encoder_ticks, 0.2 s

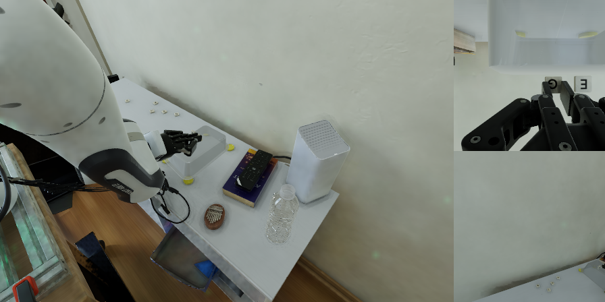R joints -75 61 37 -139 144 122 144, 511 -100 92, 94 1 -35, -1 100 0, 18. Camera 191 -573 577, 50 51 -70, 70 -72 -3
1191,2737,2469,464,3691,3438,3688,18

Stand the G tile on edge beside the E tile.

1188,2739,2471,464,3690,3440,3686,0
